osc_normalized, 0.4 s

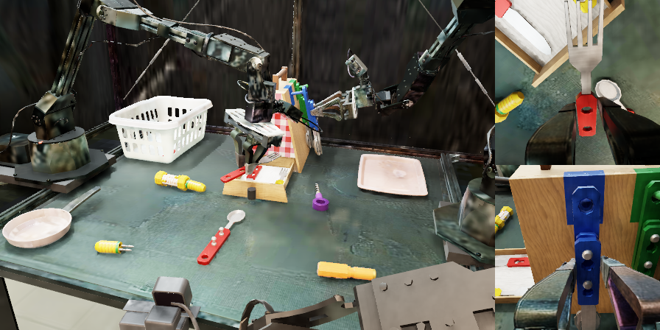R 284 -94 145, -5 97 -22, 100 5 -1, 21. L 6 2 95, -1 8 -100, -60 -80 -6, 19. Camera -727 -251 432, 87 29 -40, 32 -95 0

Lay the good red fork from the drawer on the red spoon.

[0.000, 0.000, 0.000, 0.000, 0.000, 0.000, 1.00, -0.256, 0.009, -0.081, -0.018, 0.116, 0.315, 1.00]
